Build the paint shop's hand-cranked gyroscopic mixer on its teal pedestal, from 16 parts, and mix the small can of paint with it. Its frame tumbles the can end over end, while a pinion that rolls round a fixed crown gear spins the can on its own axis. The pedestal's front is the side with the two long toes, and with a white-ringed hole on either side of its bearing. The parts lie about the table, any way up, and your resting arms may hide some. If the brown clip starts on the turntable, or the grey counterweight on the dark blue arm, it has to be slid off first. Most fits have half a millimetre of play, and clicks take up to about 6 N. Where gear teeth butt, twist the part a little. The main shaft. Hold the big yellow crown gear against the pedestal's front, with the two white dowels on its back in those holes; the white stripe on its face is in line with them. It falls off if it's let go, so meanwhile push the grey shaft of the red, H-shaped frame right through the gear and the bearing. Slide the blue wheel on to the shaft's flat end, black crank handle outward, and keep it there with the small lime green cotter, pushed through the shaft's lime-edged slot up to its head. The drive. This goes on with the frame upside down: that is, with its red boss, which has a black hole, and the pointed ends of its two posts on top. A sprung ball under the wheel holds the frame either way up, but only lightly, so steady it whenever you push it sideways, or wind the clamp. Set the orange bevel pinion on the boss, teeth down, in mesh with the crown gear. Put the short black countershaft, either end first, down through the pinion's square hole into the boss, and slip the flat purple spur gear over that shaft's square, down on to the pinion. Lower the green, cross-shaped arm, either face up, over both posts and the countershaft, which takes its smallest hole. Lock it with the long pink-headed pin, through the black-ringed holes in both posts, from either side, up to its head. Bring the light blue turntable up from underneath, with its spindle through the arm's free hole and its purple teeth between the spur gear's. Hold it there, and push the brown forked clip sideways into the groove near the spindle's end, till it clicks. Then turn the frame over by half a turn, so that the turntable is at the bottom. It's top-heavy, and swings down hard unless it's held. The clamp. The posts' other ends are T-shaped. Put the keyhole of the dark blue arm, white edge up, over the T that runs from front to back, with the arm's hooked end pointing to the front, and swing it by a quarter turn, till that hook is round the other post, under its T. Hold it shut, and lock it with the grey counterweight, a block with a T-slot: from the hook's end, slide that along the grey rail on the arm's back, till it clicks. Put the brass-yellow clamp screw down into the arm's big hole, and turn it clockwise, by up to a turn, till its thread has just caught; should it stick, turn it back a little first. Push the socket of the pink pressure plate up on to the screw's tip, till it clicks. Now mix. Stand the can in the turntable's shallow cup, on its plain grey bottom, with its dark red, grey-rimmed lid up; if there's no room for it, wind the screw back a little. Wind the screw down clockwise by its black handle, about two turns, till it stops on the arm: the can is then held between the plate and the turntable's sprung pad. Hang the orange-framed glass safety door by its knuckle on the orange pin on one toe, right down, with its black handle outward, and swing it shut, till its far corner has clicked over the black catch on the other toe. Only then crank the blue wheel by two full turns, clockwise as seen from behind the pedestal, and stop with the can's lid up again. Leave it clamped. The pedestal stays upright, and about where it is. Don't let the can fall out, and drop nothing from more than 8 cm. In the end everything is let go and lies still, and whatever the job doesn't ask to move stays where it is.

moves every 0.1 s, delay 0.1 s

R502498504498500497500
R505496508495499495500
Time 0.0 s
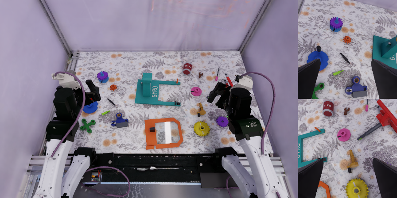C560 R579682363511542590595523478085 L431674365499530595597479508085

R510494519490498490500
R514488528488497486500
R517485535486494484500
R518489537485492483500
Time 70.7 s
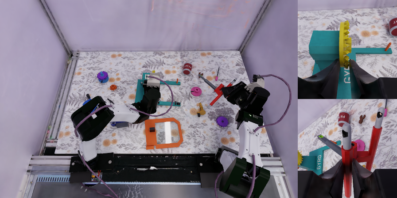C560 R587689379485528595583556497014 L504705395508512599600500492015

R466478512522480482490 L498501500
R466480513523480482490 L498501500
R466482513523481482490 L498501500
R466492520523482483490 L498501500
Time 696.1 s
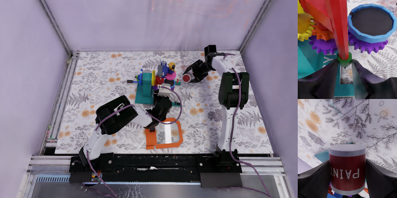C560 R554729421456586527550548428054 L516726394509517598599506490023

R488465463478513523490
R489464464478513523490
R489463465477513523490
R490463466477513524490
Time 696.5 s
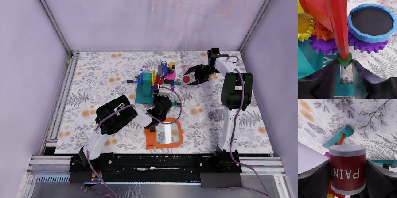C560 R553725414445582519533541415054 L516726394509517598599506490023

R490462467476513524490
R490461468475514524490
R490459468475514524490
R491458469475514524490
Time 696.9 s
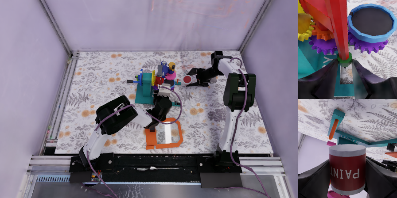C560 R552722408435575513515529406054 L516726394509517598599506490023

R492457470474514524490
R489459474476512523490
R485461476477511521490
R481466480482507517490
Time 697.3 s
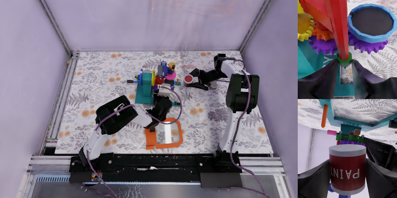C560 R551717404426567509501515401054 L516726394509517598599506490023

R480469483487505514490
R481472486491503511490
R480474487493501509490
R479475489494500509490
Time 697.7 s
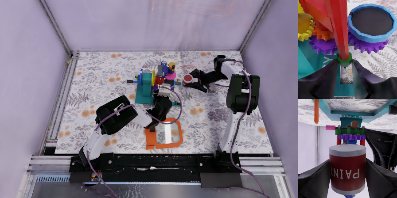C560 R548715402423564508495507400054 L516726394509517598599506490023

R483476490495500508490
R484476490496500508490
R484476490496500508490
R486477490496500508490
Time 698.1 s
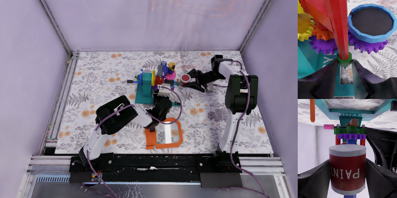C560 R546715403423564507495506400054 L516726394509517598599506490023

R487477489496500508490
R490477488496500508490
R491477488496500508490
R491476488496499508490
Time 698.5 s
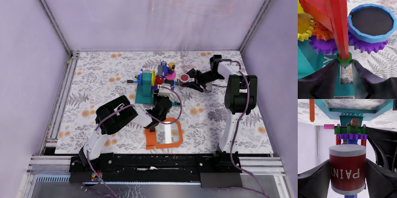C560 R545715403423563507495506400054 L516726394509517598599506490023

R491476488496499508490
R492478489497499507490
R493484491497499505490
R496492493496500504490
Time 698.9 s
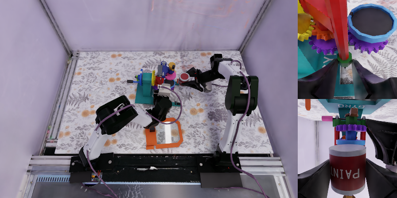C560 R543710402420560508495506400054 L516726394509517598599506490023

R498500496496500502490
R500504498
R501505500
R501505501
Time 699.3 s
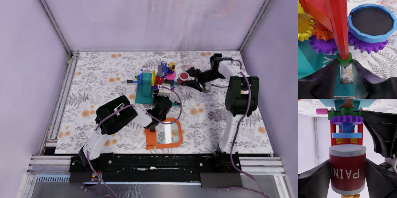C560 R542707400419558506495503400054 L516726394509517598599506490023

R501505501
R501505501
R501505501
R501505501
R501505501
R501505501
R501506501
R500507502
R499507502
R498508502
